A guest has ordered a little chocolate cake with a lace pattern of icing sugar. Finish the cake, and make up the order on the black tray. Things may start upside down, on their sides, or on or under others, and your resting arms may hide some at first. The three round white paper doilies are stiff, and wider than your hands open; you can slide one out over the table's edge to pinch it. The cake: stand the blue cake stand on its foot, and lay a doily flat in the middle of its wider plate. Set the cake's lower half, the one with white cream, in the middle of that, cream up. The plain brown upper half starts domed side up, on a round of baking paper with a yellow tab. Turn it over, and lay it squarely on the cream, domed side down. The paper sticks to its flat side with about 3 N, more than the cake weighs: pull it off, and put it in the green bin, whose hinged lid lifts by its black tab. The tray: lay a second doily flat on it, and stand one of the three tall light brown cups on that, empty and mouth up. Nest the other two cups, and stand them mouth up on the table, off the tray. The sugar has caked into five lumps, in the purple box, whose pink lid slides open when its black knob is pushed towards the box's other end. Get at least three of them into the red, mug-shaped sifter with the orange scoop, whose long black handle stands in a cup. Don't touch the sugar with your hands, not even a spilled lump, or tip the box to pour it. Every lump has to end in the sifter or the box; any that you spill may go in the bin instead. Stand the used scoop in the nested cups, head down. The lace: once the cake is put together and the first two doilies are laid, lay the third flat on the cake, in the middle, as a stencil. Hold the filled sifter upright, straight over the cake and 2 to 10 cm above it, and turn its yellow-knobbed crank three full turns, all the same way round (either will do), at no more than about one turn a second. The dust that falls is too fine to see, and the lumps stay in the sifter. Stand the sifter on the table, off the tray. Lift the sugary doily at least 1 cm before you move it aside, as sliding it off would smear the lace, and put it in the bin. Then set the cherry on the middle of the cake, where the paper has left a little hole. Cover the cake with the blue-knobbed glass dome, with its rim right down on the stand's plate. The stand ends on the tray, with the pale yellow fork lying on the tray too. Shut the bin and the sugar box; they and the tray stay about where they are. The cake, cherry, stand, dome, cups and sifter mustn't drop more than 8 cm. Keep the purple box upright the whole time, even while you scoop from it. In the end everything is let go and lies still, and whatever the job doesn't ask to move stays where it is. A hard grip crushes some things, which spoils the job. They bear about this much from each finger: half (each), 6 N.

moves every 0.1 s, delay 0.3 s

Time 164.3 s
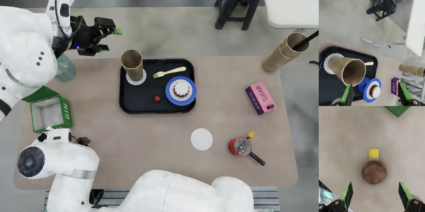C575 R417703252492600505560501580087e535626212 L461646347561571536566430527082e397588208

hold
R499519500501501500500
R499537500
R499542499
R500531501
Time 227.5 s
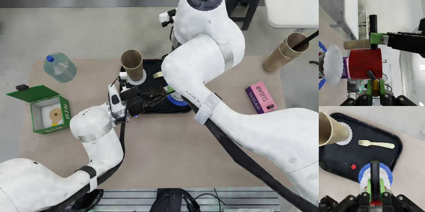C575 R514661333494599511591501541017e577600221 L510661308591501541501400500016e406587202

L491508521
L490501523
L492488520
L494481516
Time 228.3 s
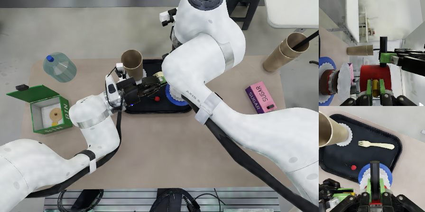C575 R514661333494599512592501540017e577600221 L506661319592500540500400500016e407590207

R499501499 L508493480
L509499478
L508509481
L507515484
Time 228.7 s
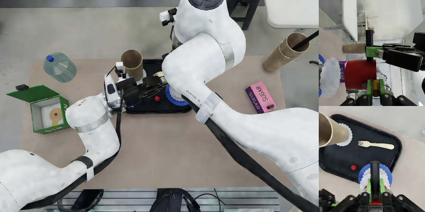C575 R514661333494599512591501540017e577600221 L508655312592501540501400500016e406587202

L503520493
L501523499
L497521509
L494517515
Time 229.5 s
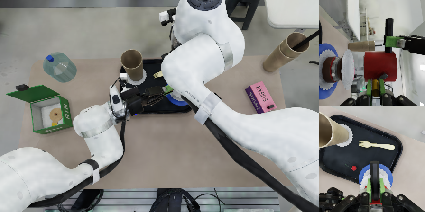C575 R513661334493599512592501540017e577600221 L507667314591500541500400500016e407590207

L498477506
L501475499
L504479489
L507483483
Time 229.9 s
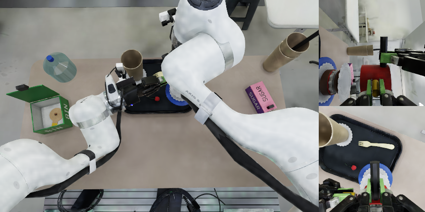C575 R514661333494599512592501540017e577600221 L505661320592500540500400500016e407590207

R500501498 L508493479
L509498478
L508512483
L506521487
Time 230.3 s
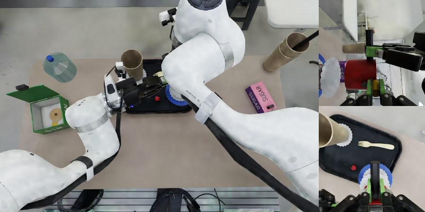C575 R514661333494599512591501540017e577600221 L508655313592501540501400500016e406587202

L503515494
L501505499
L501496500
hold
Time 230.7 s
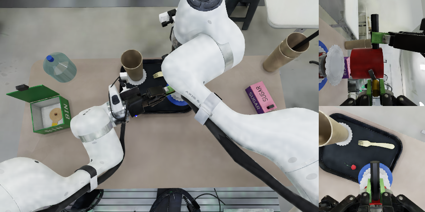C575 R514661333494599512591501540017e577600221 L510662308591500540500400500016e406587201

hold
hold
L501500499500500500517
L501500499500500500517
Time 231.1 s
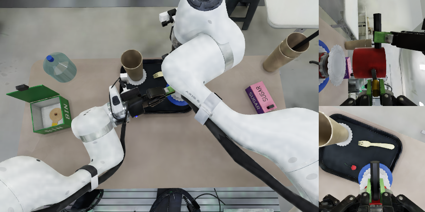C575 R514661333494599512592501540017e577600221 L510661308591500541500400500016e407587202

L501500499500500500516
L498500501500500500508
L481500494
L465499485
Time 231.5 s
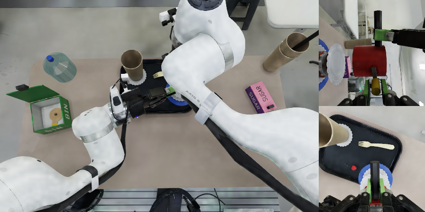C575 R513661333494599512592501540017e577600221 L511661307592500540500400500032e406587201

R510502485 L471511491
R519504471 L491524504
R529509457 L508534515
R531513454 L505531517
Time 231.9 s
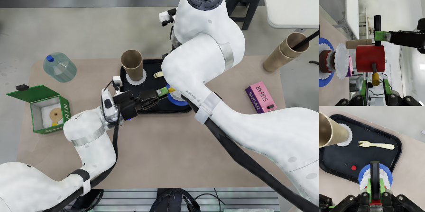C575 R516662330494599511592501540017e580596216 L501663304592500540500400500032e405587201

R531522454500500500490 L502524513
R530525456 L504525511
R528530459 L503516508
R527533461 L501505504
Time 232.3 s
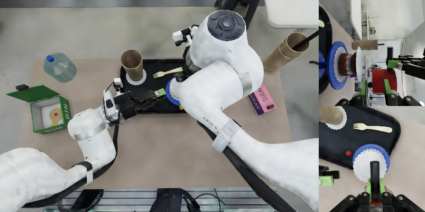C575 R527666314494599511592501540017e585587202 L502674309592500540500400500032e406590208

R524541466500500500490 L499496501
R520546471
R513548481
R510546488
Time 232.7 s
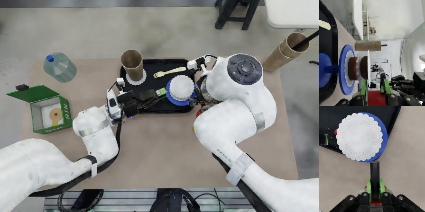C575 R538683297495599510592501540017e589583188 L503678311592500540500400500032e408592212

R505538495
R502532499501500499490
R501523501
R500518500
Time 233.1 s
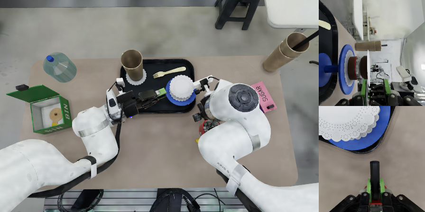C575 R542699292494599510592501540017e589583188 L503679311592500540500400500032e407592212

R500508500
R500502501
hold
hold
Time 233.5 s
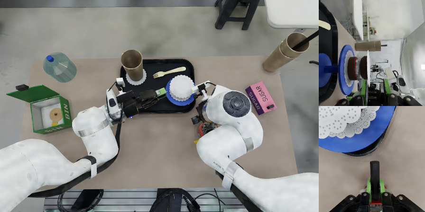C575 R542706292495599511592500540017e589583192 L503679311592500540500400500032e407592212

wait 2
R501500499500500500523 L509508504
R501500499500500500523 L517515507
R501500499500500500523 L522513510
R500501500500500500515 L521505510
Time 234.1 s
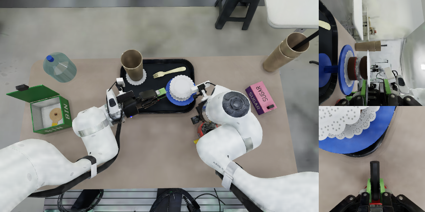C575 R542706292495599511592500540021e589584192 L505680312592500540500400500032e409594214

R500488500500500500506 L511497506
R500475500 L504500501
R501469499 L498502499
R500474499
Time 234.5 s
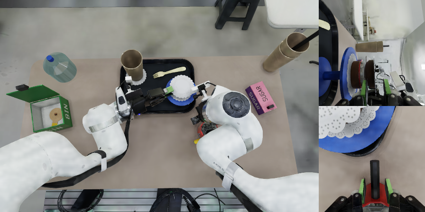C575 R542703292495599511592500540040e589583189 L512682315592500540500400500032e411597218

R499490500
R499498501
hold
hold
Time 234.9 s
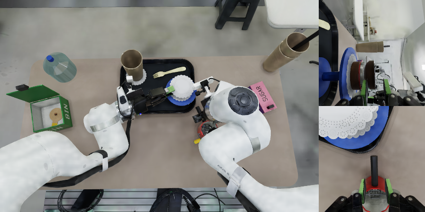C575 R542695292496599511592499540040e590582186 L511683315592500540500400500032e411597218

hold
hold
hold
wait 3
L500499500500500500468
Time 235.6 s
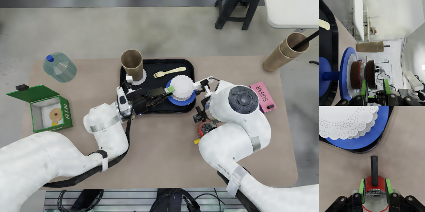C575 R542695292495599511592500540040e590582186 L511683315592500540500400500032e411597217

L500499500500500500468
L500500500500500500472
L500501500500500500481
L500500500500500500490
hold
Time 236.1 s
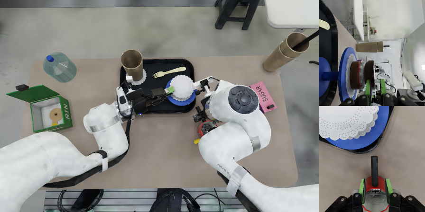C575 R542695292495599511592500540040e590582186 L511682315592500540500400500006e411597217

L501490501
L501480501
L500484500
L500496499
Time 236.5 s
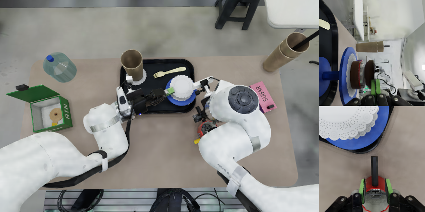C575 R542695292495599511592500540040e590582186 L511680315592499540500400500002e411596216

L486495496496502502498
L472482495492504504498
L449479492486505509498
L440488488482506512498
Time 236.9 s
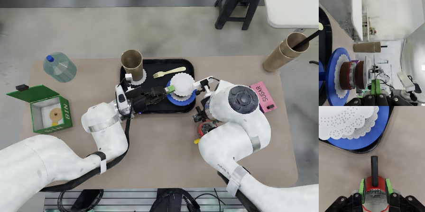C575 R542695292495599511592500540040e590582186 L508676314592503539501400504002e408592210

L436496487480505514498
L436493488481502514498
L437490488482498516498
L438490486482496517498
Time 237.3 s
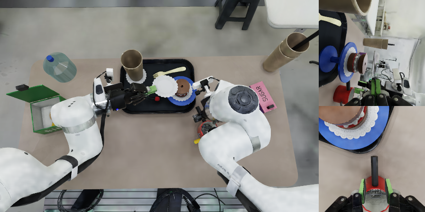C575 R542695292495599511592500540040e590582186 L487671311592523531516404525002e402586199

L437490488483493517498
L437491489484491517498
L437491488486488517498
L437491488487486517498
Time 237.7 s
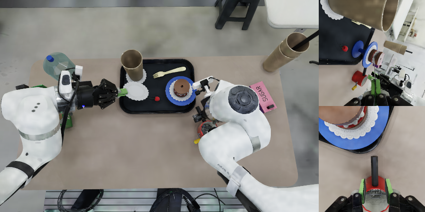C575 R542695292495599511592500540040e590582186 L461666307582550527533420550002e395581184

L436491488490483517498
L436492489491482517498
L436493489493481516498
L436494489494480516498
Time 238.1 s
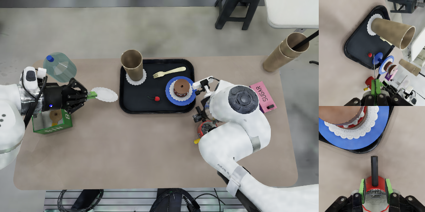C575 R542695292495599511592500540040e590582186 L431662302559575531536441573002e393580168

L435498489497478515498
L436500489499478514498
L438510489502478513498
L439517490503477512498
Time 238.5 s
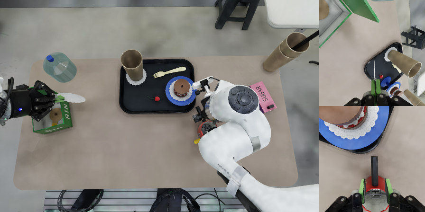C575 R542695292495599511592500540040e590582186 L404659297531587539522453586002e397582156

L456531493504480510498
L470539495504484508498
L487543499503491505498
L493542501502496503498
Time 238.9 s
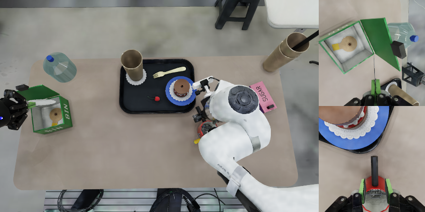C575 R542695292495599511592500540040e590582186 L383665294507588547504452588002e401583152

L498539503
L499539502
L500537501
L500534501
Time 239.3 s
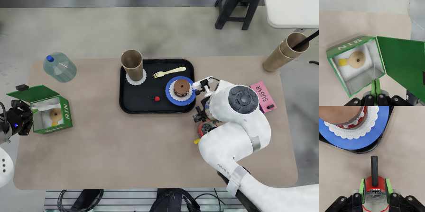C575 R542695292495599511592500540040e590582186 L380685293499587550498450587002e401581159

L500519502
L499505501
L499496501
hold
